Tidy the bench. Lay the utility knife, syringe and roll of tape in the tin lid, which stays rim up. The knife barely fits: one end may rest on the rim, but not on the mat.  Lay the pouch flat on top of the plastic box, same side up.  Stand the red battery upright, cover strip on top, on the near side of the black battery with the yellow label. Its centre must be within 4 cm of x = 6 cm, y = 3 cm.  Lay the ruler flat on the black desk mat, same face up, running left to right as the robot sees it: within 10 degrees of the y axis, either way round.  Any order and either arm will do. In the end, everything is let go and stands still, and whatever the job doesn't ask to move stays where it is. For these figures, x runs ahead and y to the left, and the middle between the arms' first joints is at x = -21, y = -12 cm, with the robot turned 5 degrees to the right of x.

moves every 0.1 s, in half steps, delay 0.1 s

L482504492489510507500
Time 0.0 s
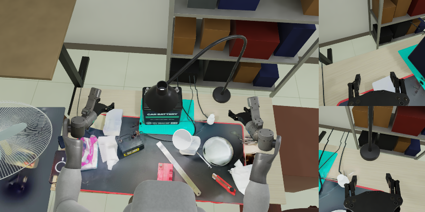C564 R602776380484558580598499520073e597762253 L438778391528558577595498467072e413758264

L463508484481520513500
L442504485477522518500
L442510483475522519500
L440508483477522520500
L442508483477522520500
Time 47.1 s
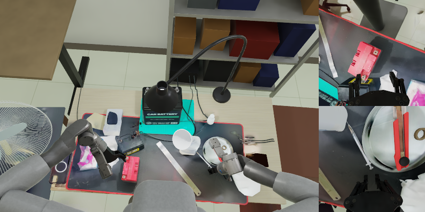C564 R572808309492599509595505530019e633699263 L459779310536590476412524460070e385695267

hold
hold
R495504509
R492506518
R491506522
R491504520
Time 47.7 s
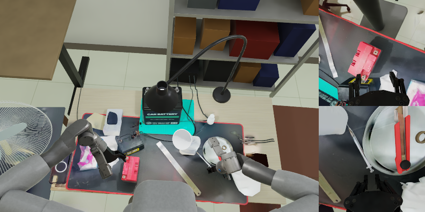C564 R571809311492599509595505530019e632699266 L459779310536590476412524460070e385695267

R494504513
R495504509
R499504504498500499493
R499504502498500499493
R500502500500500500490
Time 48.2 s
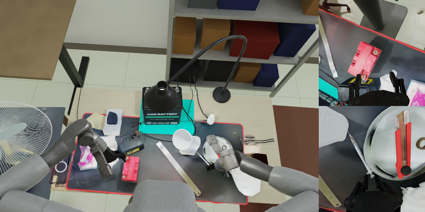C564 R571810313492599508595505530015e630699269 L459779310536590476412524460070e385695267

R500500500500500500494
hold
hold
hold
hold
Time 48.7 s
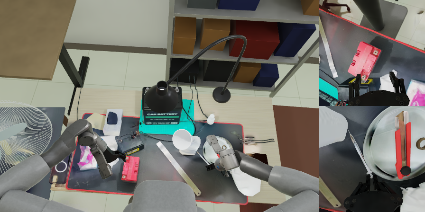C564 R571810313492599508595505530008e630699269 L459779310536590476412524460070e385695267

R501498496
R504496493
R508496490
R510496489
R511498487
R508498488
R504500493
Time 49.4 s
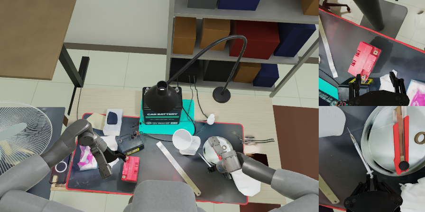C564 R573809311492599508595505530008e632699266 L459779310536590476412524460070e385695267

hold
hold
hold
R514500482
R529500463
R536500449
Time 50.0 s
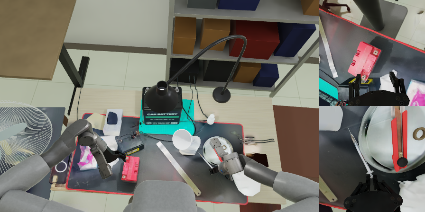C564 R575809308492599508595505531008e633699262 L459779310536590476412524460070e385695267

R533500450
R523500463
R518498472
R517498474e507508452
R516500476e506508456
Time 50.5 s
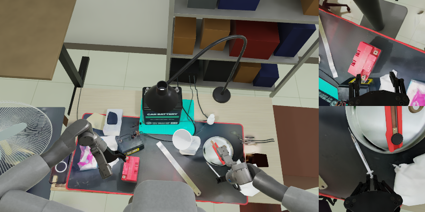C564 R582809299492599508595505531008e637699248 L459779310536590476412524460070e385695267

R511502478
R510500482
R506500489
R503500490
R506502489
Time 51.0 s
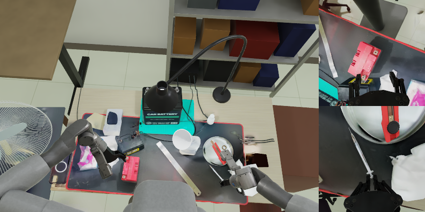C564 R585809295492599508595505530008e638700241 L459779310536590476412524460070e385695267

R507502485
R507502484
R504502489
R502502494500500500510
R499502497500500500510
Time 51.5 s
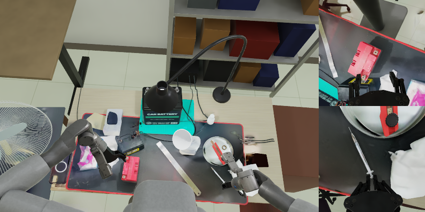C564 R587809293492599508595505530009e638700238 L459779310536590476412524460070e385695267

R499500497499500502508
hold
hold
hold
hold
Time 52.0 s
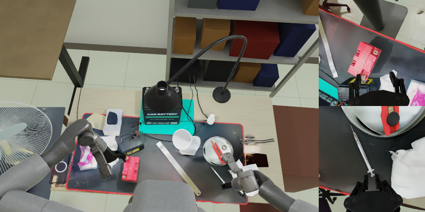C564 R586809292491599508595506530017e638700238 L459779310536590476412524460070e385695267

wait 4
R496484505499494497500
R495468509499486496500
R482476528502474494500
R475492538500466494500
R474502542498462493500
R476504543499464491500
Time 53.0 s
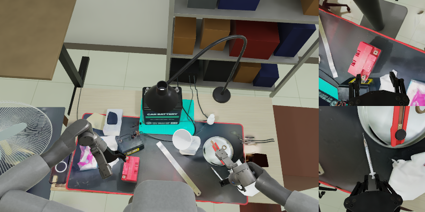C564 R583806297495600505587502549017e638700245 L459779310536590476412524460070e385695267

R485512527499480496500
R492520512501494498500
R498522499
R499518497
R501512498498498499493
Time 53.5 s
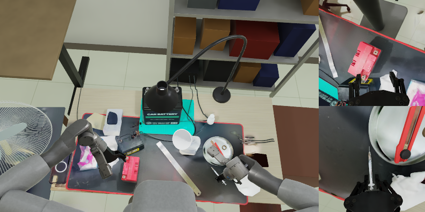C564 R581809302497600505581499559017e635700256 L459779310536590476412524460070e385695267

R499508497497498501493
R499506496500500500492
R501506496
R497504495500500500491
R497502497497500501494
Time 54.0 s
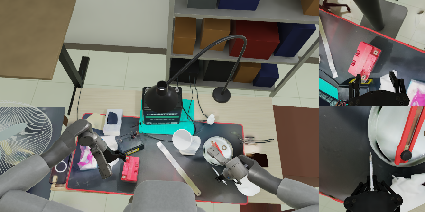C564 R581810302497600505581499559006e635700257 L459779310536590476412524460070e385695267

R497502497497500501495
R499502497500500500495
R499502497500500500495
R499486496
R497468495
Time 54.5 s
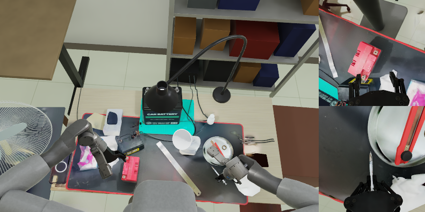C564 R581810302497600504581500559006e635700257 L459779310536590476412524460070e385695267

R497454501
R497450503
R499468504
R497488503e499488502
Re498490506
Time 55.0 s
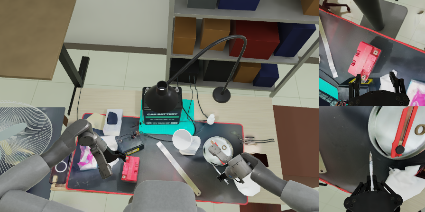C564 R581802302497600504581500559006e636698252 L459779310536590476412524460070e385695267

hold
hold
hold
hold
hold
hold
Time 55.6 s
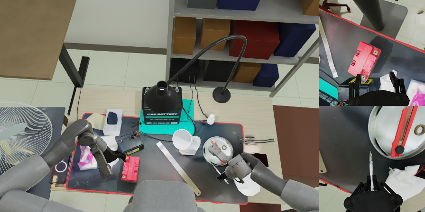C564 R581801302497600504581500559006e636697254 L459779310536590476412524460070e385695267

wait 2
R493500527500514500495
R489500553500528500495
R490500575503520499495
R488504574501510498495
R487504573501508498495
R495502547
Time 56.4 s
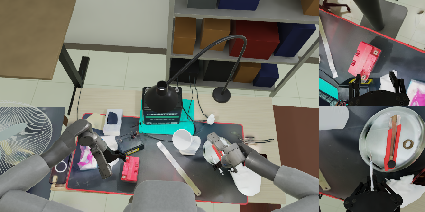C564 R577802315497600504589501547006e632696266 L459779310536590476412524460070e385695267

R496506539
R494510538
R493508542e475488538
R495508534e479486533
R501504523
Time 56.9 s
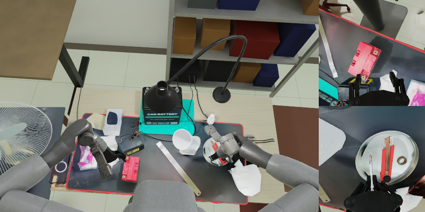C564 R575803325497600504589500546006e627695275 L459779310536590476412524460070e385695267

R503510511
R503516505
R502518501
R502518501
R501518503
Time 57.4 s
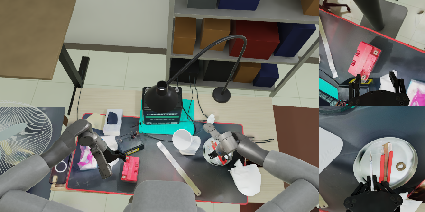C564 R574806328498600505589500545006e624695278 L459779310536590476412524460070e385695267

R502518501
R502514501
R503508499500502500514
R504504501500502500510
R504502499500502500508
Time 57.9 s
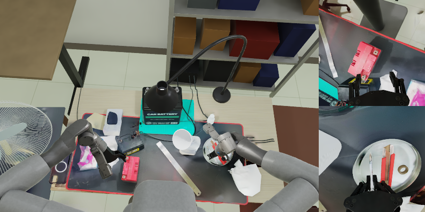C564 R574809328497600505589500545011e624697279 L459779310536590476412524460070e385695267

hold
hold
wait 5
R502470494
R504440489
R511452468500496500500
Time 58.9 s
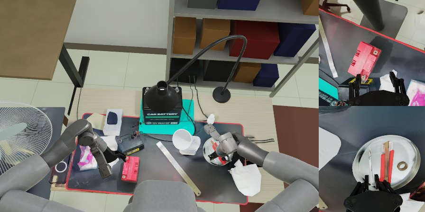C564 R575806326498600504590500544015e625696277 L459779310536590476412524460070e385695267

R515480446501494498500
R521496429499494497500
R510496455
R510498455499496502500
R515498442500494500500
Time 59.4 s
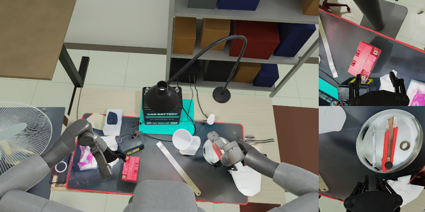C564 R579801314498600504588500548015e631694266 L459779310536590476412524460070e385695267

R516500425498494499500
R509500454
R491502455498496499500
R480502445498492499500
R470506429496492501500
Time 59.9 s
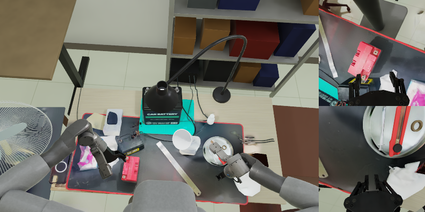C564 R580801301499600503586499552015e635696257 L459779310536590476412524460070e385695267

R453508451498492499514
R435508473498492499514e485514554
R428508483498490499509e475518572
R451506488497494501500
R451506495498494499514
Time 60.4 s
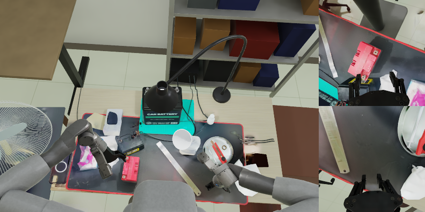C564 R567803291499600501583500556028e632698264 L459779310536590476412524460070e385695267

R444506503501496498514
R440506504500494500509
R453504503498494499500
R472502503
R477502505e486514518
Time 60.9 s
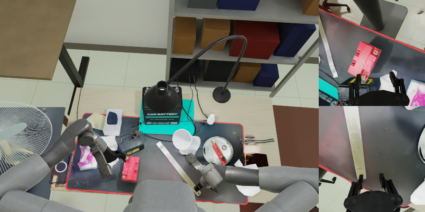C564 R555804291500600500580500559041e625700278 L459779310536590476412524460070e385695267

R478504503e486516518
R474504502500498500500
R480502502
R484502503
R484502503
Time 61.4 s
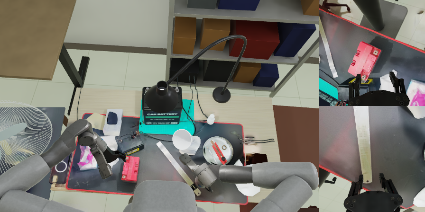C564 R550805291500600500580500560041e621702283 L459779310536590476412524460070e385695267

R484502503500498500500
R484502503
R491500503
R497500503
R499500504
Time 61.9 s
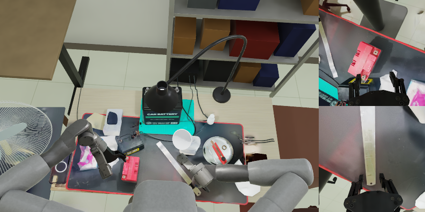C564 R547805291500600499579500561041e618703286 L459779310536590476412524460070e385695267

R499500504
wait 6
R497506501
R495512503
R496510501500498500500
R498512499
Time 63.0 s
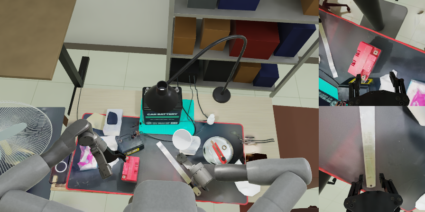C564 R546807292501600500579500561041e617703287 L459779310536590476412524460070e385695267

R498514499
R499512497
R499510497
R499510497
R501510498
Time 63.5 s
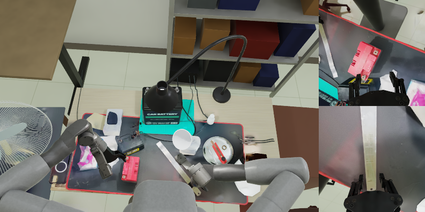C564 R546809292501600500579499562041e616705287 L459779310536590476412524460070e385695267

R501510498
R501510498
R500500500
hold
hold
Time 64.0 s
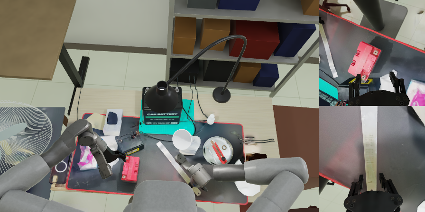C564 R546810292500600500579500562041e616705288 L459779310536590476412524460070e385695267

hold
R500500500500500500460
R500500500500500500460
R500500500500500500472
R500500500500500500475
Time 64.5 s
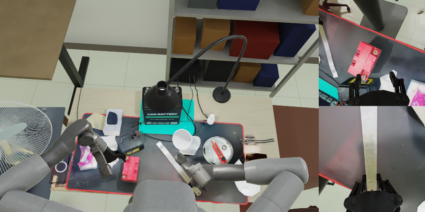C564 R546810293500600500579500562026e616705288 L459779310536590476412524460070e385695267

R500500500500500500475
R500500500500500500475
R500496500
R500490500
R500484500
R500482500
R499488502
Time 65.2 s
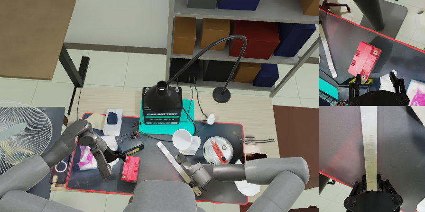C564 R546808292501600500579500561026e617704287 L459779310536590476412524460070e385695267

R499494502
hold
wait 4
R512500502500484500490
R523498506500470500490
R530500505500468500490
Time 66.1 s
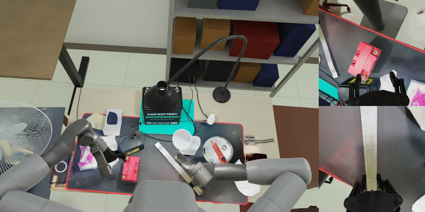C564 R547807293500600500573500568026e618703286 L459779310536590476412524460070e385695267

R530500504500468500490
R531500502498468499490
R530500504498468499490
R530500504500468500490
R530500504500468500490e507462492
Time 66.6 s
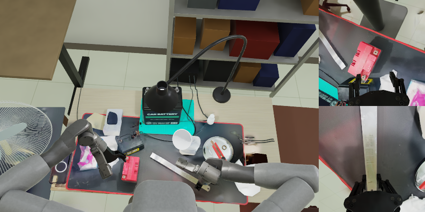C564 R555807295500600501549499587026e623701281 L459779310536590476412524460070e385695267

R531500502498468499490e500450500
R535498507501466498490
R532498506500466500490
R530500504498470499490
R522500503499482497490
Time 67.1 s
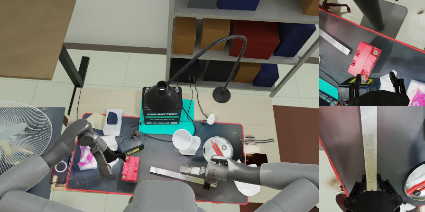C564 R562807296499600500520500598026e624692279 L459779310536590476412524460070e385695267

R518500504501482498490e508498488
R516502503500478500490e512504483
R515504499497482501490
R511502499497490501490
R508506502
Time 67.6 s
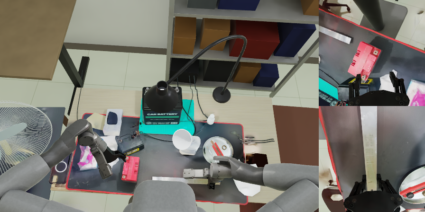C564 R566807296500600500503500600026e625690277 L459779310536590476412524460070e385695267

R504512501e513532487
R504518499e516540484
R502514494
R501508496500500500514
R501504498500500500512
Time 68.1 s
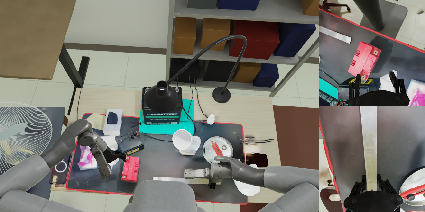C564 R567809297500600500502500600026e626694275 L459779310536590476412524460070e385695267

R501502498500500500510
hold
hold
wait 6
R500472500
R500444500
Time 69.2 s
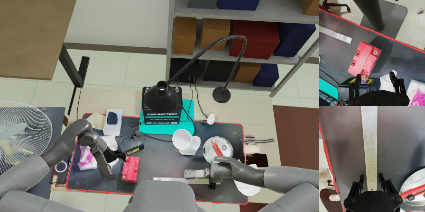C564 R567808296500600500502500600037e627693274 L459779310536590476412524460070e385695267

R500430506
R500430506e519484462
R500458506e512498475
R496486505
hold
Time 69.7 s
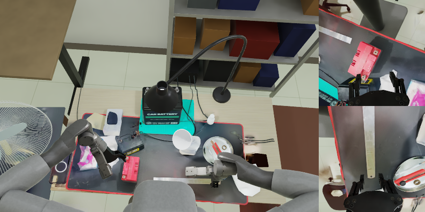C564 R567796297500600501502499600037e630689268 L459779310536590476412524460070e385695267

hold
hold
hold
hold
hold
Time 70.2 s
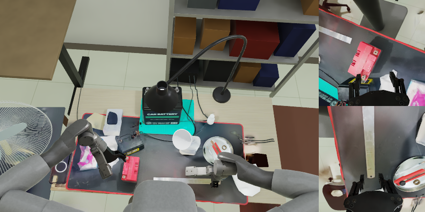C564 R567796297500600501502499600037e630689268 L459779310536590476412524460070e385695267

hold
hold
hold
hold
hold
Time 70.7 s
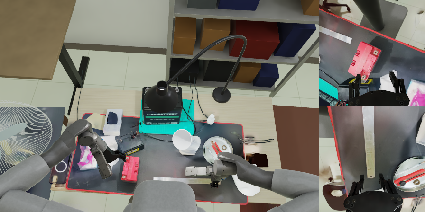C564 R567796297500600501502499600037e630689268 L459779310536590476412524460070e385695267

hold
hold
hold
hold
hold
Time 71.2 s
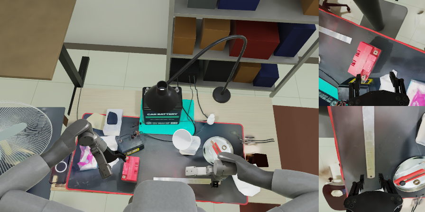C564 R567796297500600501502499600037e630689268 L459779310536590476412524460070e385695267

done
